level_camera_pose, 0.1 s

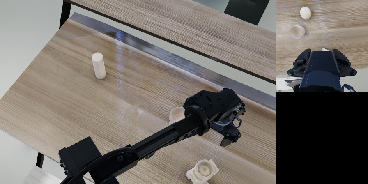R 160 653 256, 4 100 4, 83 -1 -56, 55. Camera 810, 0 88 48, 100 0 0
R540663314504600504583499444055

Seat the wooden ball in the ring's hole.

R540665323503600502584499446056
